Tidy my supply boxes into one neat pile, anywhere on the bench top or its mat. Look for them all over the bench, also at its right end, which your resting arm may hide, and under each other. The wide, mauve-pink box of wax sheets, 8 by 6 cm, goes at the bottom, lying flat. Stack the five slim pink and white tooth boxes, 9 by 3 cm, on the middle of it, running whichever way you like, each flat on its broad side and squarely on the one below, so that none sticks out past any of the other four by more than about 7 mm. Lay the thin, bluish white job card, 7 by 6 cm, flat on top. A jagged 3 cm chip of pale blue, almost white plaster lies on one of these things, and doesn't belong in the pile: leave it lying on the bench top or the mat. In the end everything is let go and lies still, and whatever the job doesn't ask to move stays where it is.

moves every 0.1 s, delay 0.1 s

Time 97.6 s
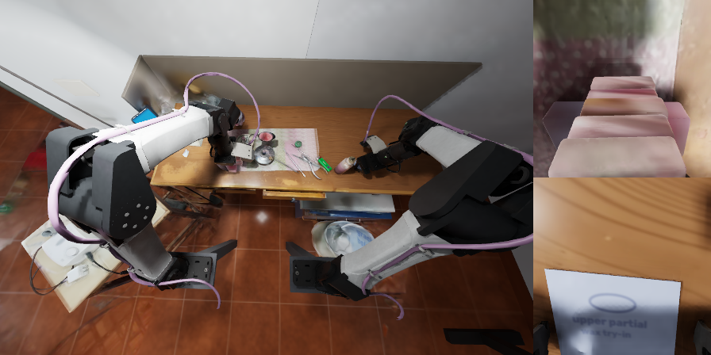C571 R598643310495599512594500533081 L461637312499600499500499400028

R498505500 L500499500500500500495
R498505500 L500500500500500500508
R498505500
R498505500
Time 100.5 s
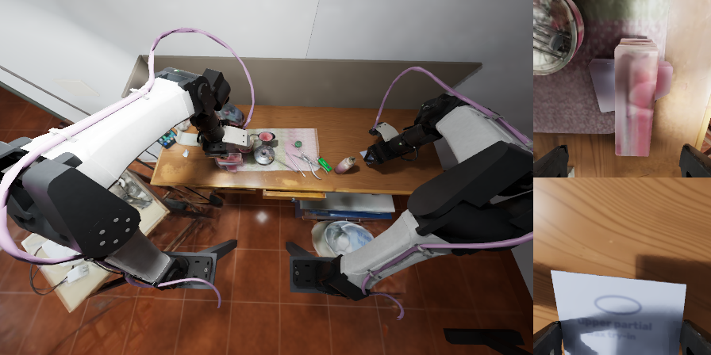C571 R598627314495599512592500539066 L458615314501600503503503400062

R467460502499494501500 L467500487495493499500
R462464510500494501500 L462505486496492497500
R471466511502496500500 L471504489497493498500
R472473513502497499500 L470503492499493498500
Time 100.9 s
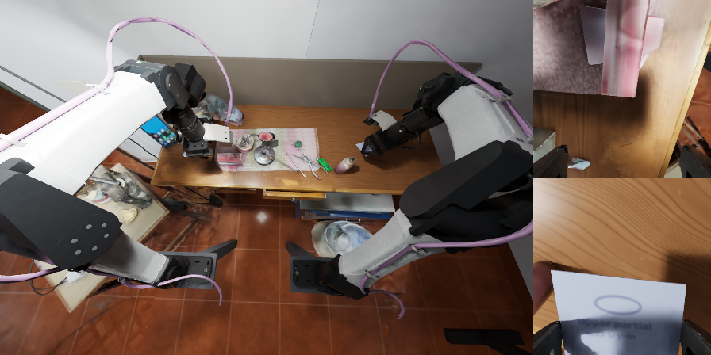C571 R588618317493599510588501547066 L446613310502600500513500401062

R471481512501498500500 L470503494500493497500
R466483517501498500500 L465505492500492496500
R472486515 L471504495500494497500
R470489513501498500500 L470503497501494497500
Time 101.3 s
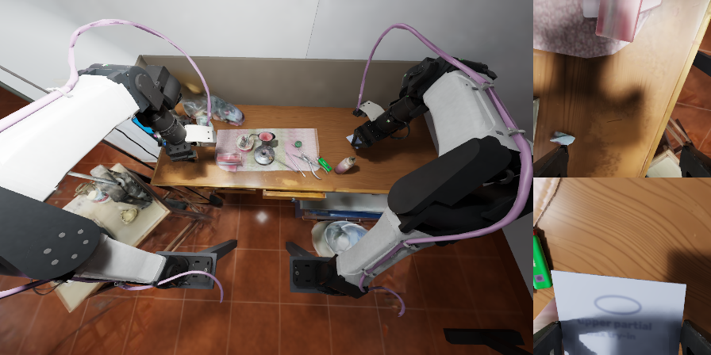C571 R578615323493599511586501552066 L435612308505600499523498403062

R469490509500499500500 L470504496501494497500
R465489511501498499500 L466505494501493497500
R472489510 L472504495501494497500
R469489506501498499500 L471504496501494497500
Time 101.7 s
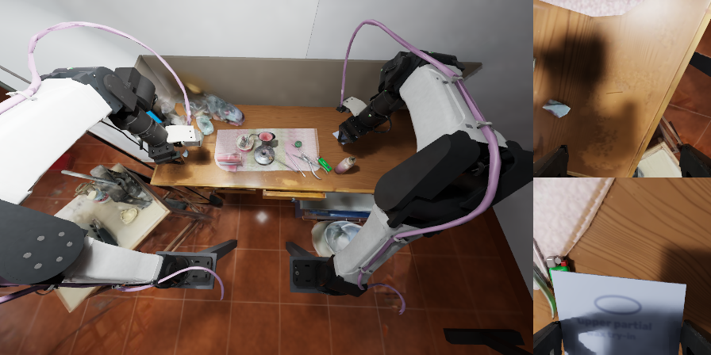C571 R567615327492599510583502555066 L424611306507600501532498405062

R469489503501499499500 L470504496501494497500
R464488501501498499500 L465505495501492496500
R471489500 L472505495501494497500
R469488496502498499500 L472504495501494497500
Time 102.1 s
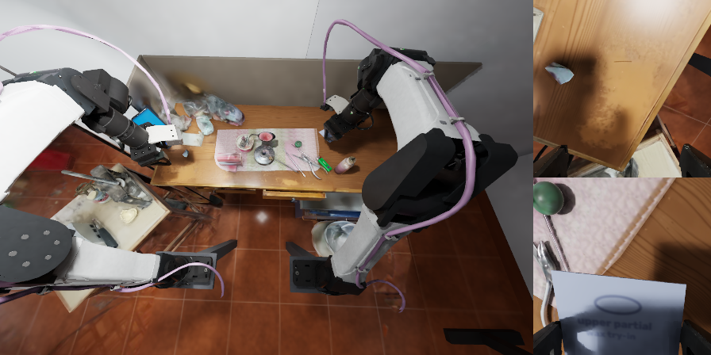C571 R555616329491599508581502559066 L413611305509600503541499409062

R469486493503499499500 L471504495502494497500
R464484492504498499500 L466503495502493497500
R471476496506498498500 L472503496502494497500
R470471499508498499500 L485504499501497498500
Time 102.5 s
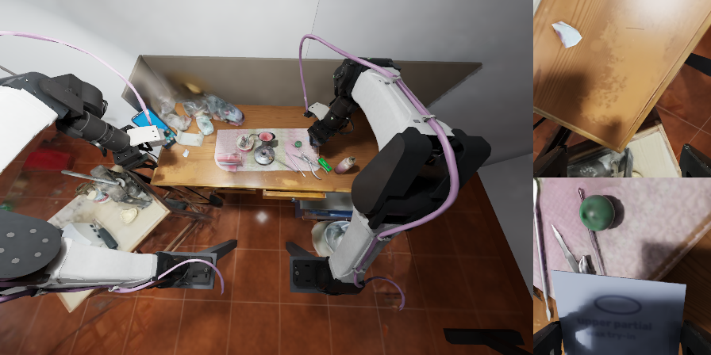C571 R543620326491600503578506563066 L402611302511599505549499413062

R470472498508499499500 L497504503
R465475494507498499500 L503504505
R471476495507498499500 L503504505
R469476496507498499500 L503504504
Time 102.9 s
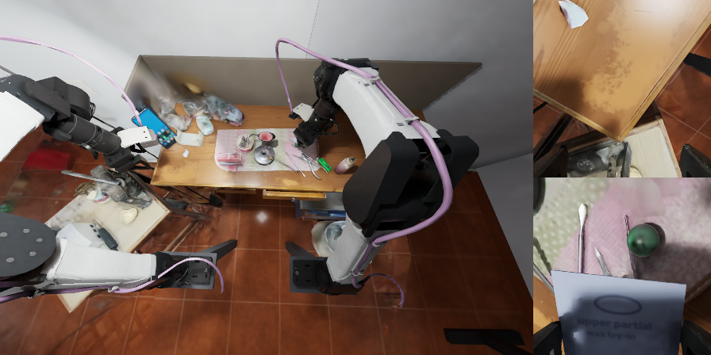C571 R531619324491600503575505566066 L399611301511599506551499414062

R469475497507499499500 L502505504
R465476496507498500500 L502505503
R471476497507499500500 L502504503
R470476496507499500500 L501504503
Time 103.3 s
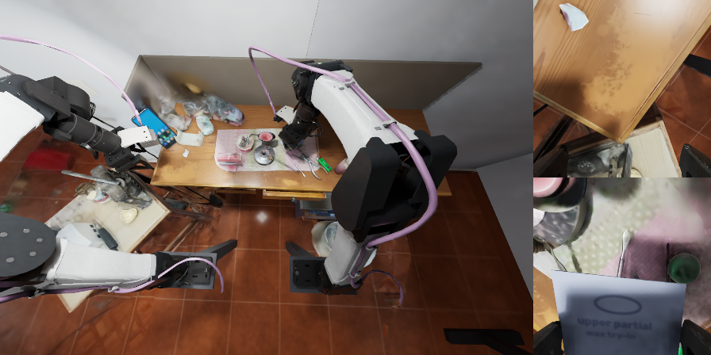C571 R519619322491600503571504570066 L399611302512599506551499414062

R469475496507499500500 L500504502
R464475495507498500500 L500503501
R470475497506498501500
R469475498507498501500
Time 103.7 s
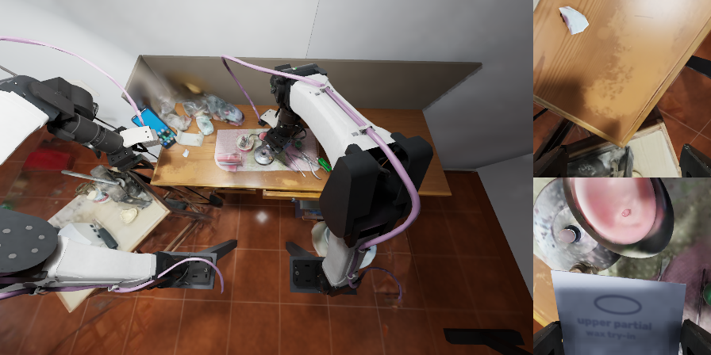C571 R508619319492600503568503573066 L400612302512599506550499414062

R469475500507499501500
R464478498506499501500
R469481498505499501500
R468485497503498501500
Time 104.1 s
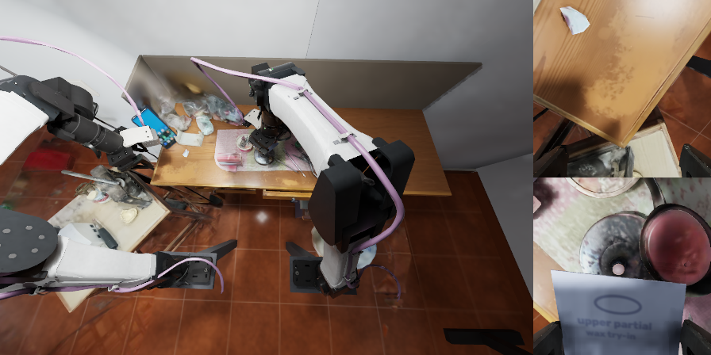C571 R496616318491599507565501576066 L400612303512599506550499414062

R469490496501499500500
R464490495501498500500
R471489495
R470488493502498500500
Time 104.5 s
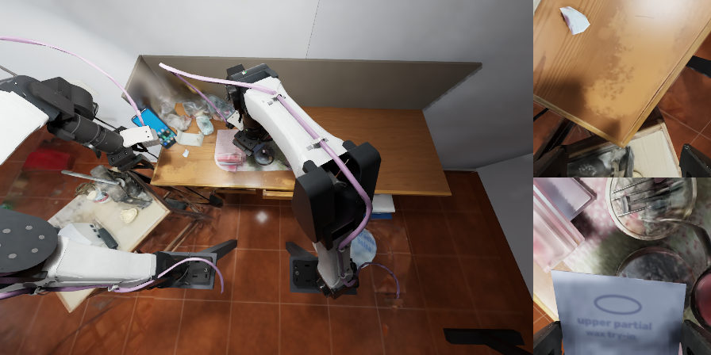C571 R484616316490599507561501579066 L400612303512599506550499414062

R470488494502498500500
R464489495502498500500
R471490495
R478497494501499499500
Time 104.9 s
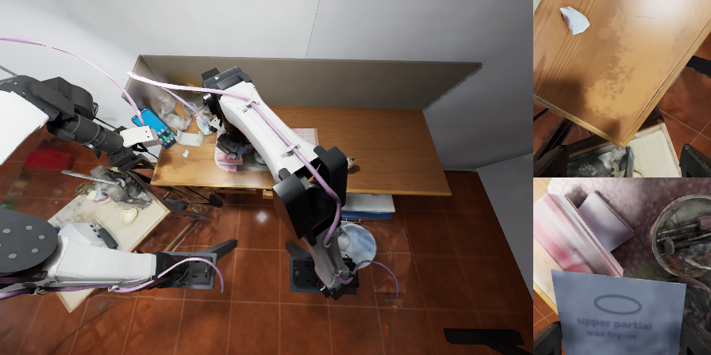C571 R471616314489599507557501582066 L400612303512599506550499414062

R486502495501499499500
R488505498
R489504502503499500500
R488502502503499500500
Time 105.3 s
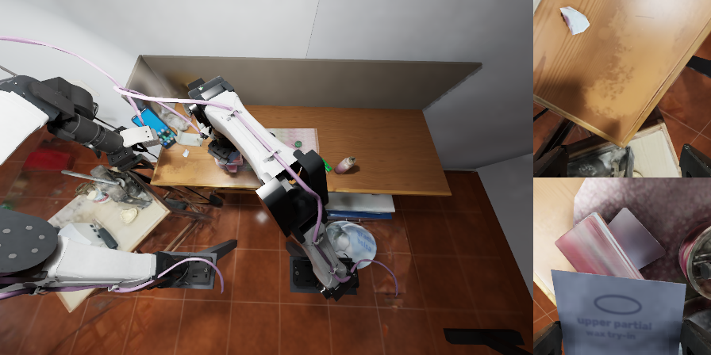C571 R466620311490599504555502583066 L400612303512599506550499414062

R489500503503499501500
R493495505504500501500
R497490507504500502500
R498486508505501502500
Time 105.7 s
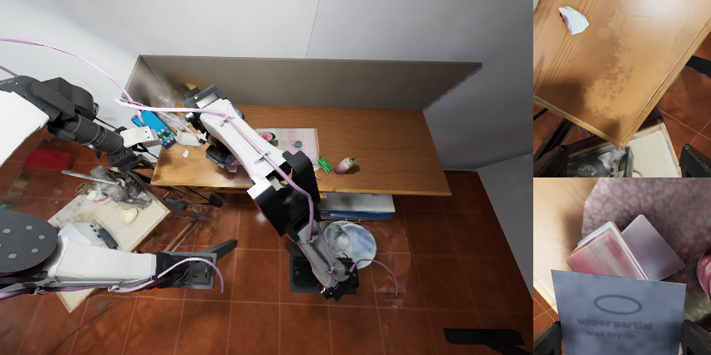C571 R463624310491600503553502584066 L400612302512599506550499414062

R499486507505501502500
R499486507504501502500
R499486507504501502500
R500489506504501502500
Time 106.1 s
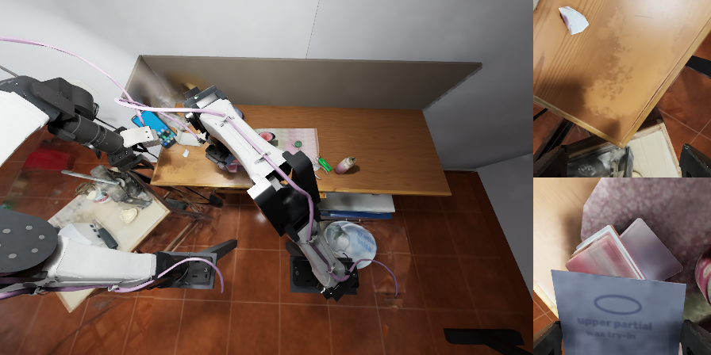C571 R462623310491600504553502584066 L400612302512599506550499414062

R501495504503501501500
R501500502
R502502501
R502502501
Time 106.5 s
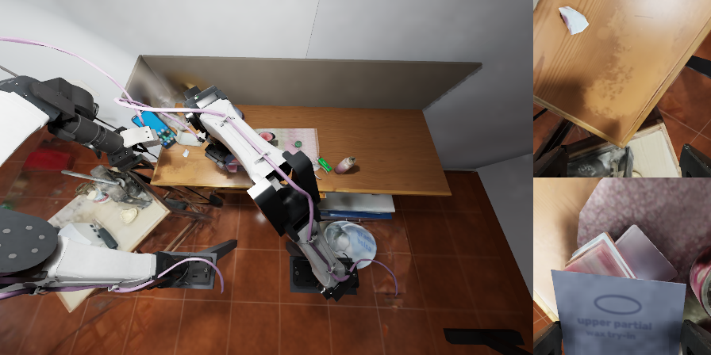C571 R462624311490599505554501584066 L400612302512599506550499414062

hold
R502497500
R502497500
R502497500
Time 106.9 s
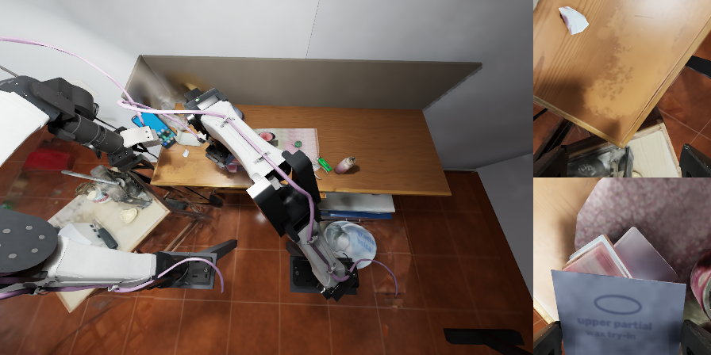C571 R462625311490599506554500584066 L400612302512599506550499414062

R502497500
R502497500
R502497499
R501497499
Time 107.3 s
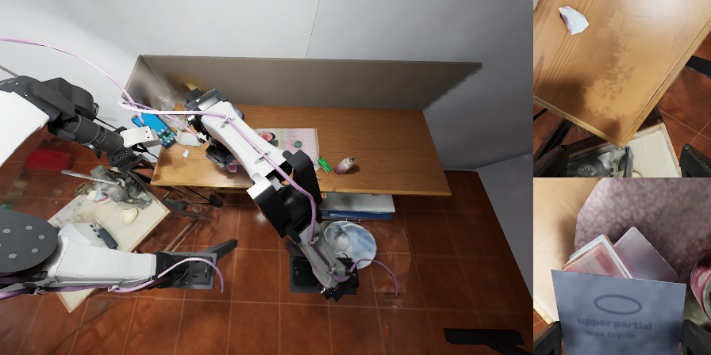C571 R462625311490599506554500584066 L400612302512599506550499414062

R501497499
R501497499
R501497500
R501497500
R500497500
R500497500
R500498500
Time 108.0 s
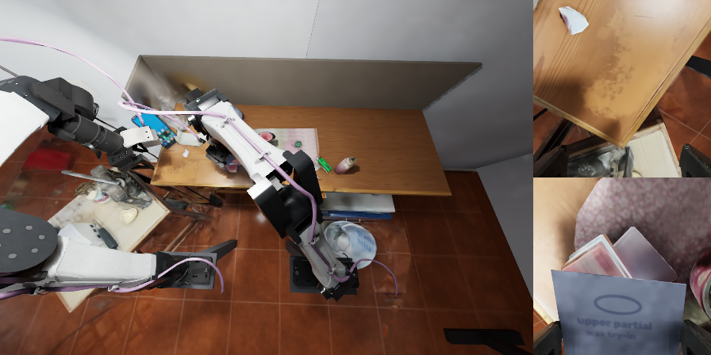C571 R462625311490599507554500584066 L400612302512599506550499414062

R500498500
R499498500
hold
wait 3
R499499501500500501516
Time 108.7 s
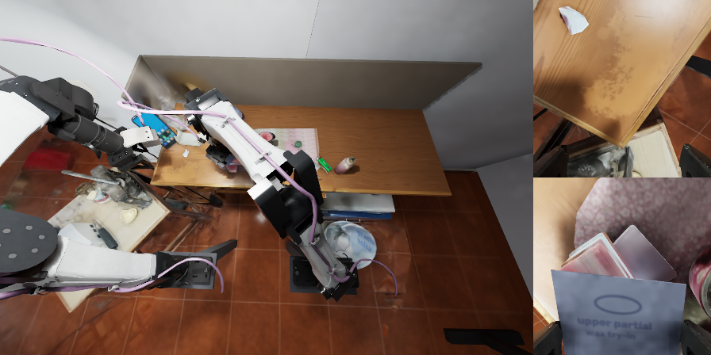C571 R462624311490599507554500584066 L400612302512599506550499414062

R499499501500500501516
R499499501500500501511
hold
hold
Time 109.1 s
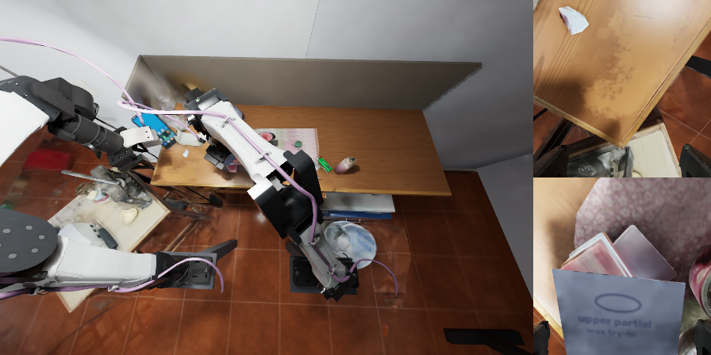C571 R462624311490599507554500584081 L400612302512599506550499414062

hold
R500489500
R501480500
R518471498
R537470495
R551481492497500498500
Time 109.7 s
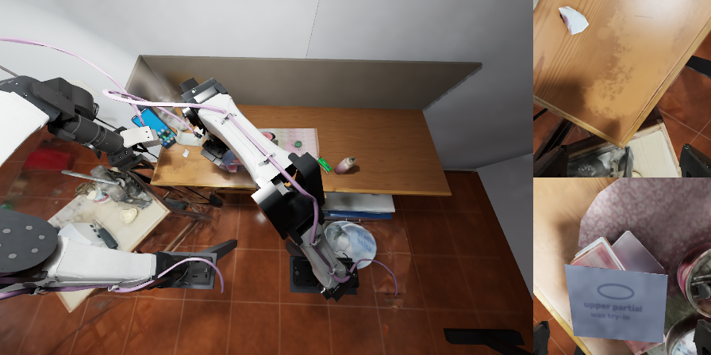C571 R463617312488599509554499584081 L400612302512599506550499414062

R555490493497499498500
R550500494497498499500
R530508494497497499500
R526508496499496500500
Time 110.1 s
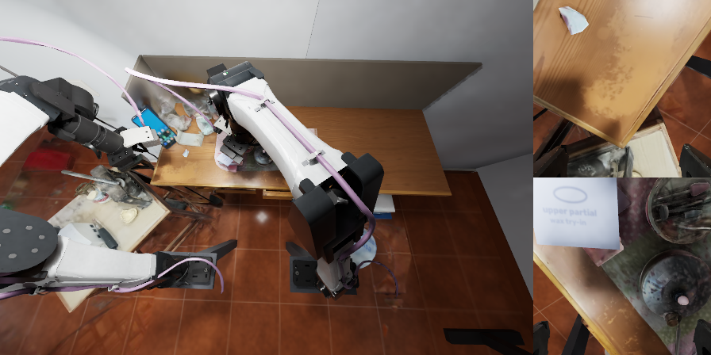C571 R481610310491599508557499582081 L400612302512599506550499414062

R529506498500496501500
R538504495499497501500
R530502500
R530502500
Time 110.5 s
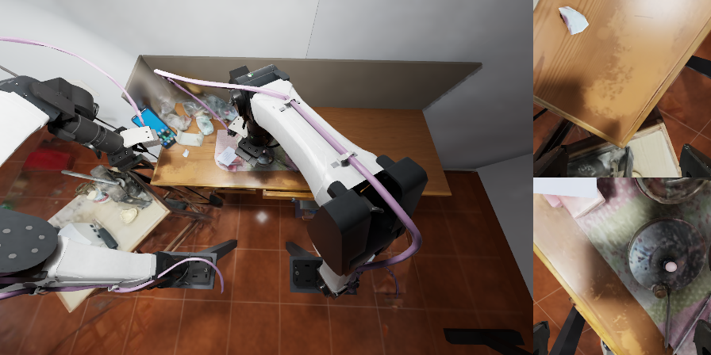C571 R492610309491599507556499583081 L400612302512599506550499414062

R530505497499497501500
R538506493498496501500
R529505496499497501500
R530504497499497501500
